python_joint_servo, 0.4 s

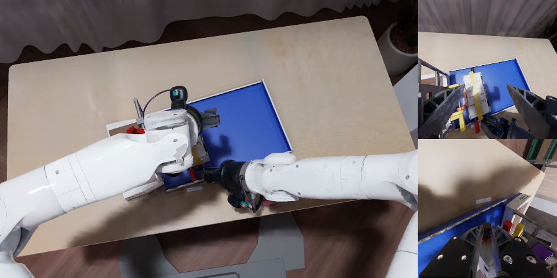R joints -3 -49 -43 -104 -39 3 3, 393 -1 55, 30 65 -70, -13 76 64, 14. L joints 0 -56 8 -105 -144 12 62, 492 8 213, 50 -19 -84, -9 -98 17, 78. Camera 172 15 999, 31 -4 -95, -14 -99 0
right.servo_j([-0.060, -0.858, -0.757, -1.813, -0.688, 0.051, 0.051])
right.gripper.move(0.014)
left.servo_j([-0.004, -0.983, 0.143, -1.829, -2.520, 0.216, 1.078])
left.gripper.move(0.078)

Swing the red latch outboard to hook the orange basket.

right.gripper.move(0.000)
left.servo_j([-0.013, -0.727, 0.165, -1.885, -2.212, 0.427, 0.653])
left.gripper.move(0.037)
